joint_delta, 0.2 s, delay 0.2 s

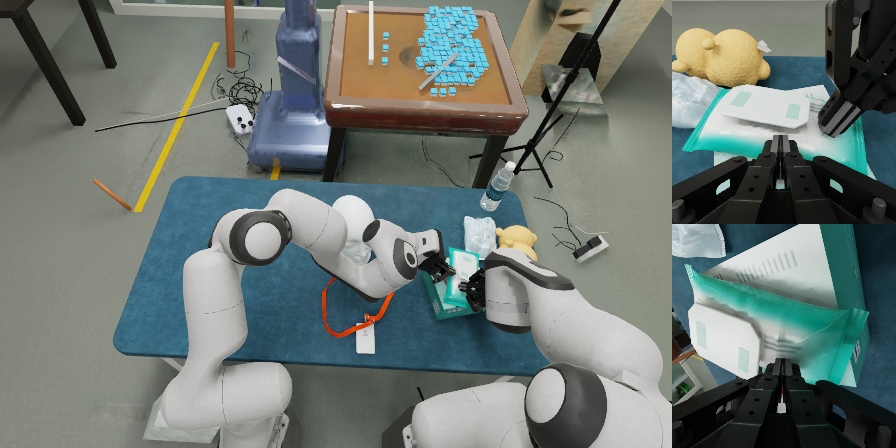R joints 16 -24 -37 -168 61 159 -31, 377 -320 151, 49 39 -78, -87 13 -48, 1. L joints 14 48 -67 -124 -39 183 52, 428 -281 147, 3 -78 -62, -100 -5 0, 1. Camera -129 28 1169, 56 4 -83, 8 -100 1

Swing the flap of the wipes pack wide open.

R507527499502496496501499 L480484522544511422503499
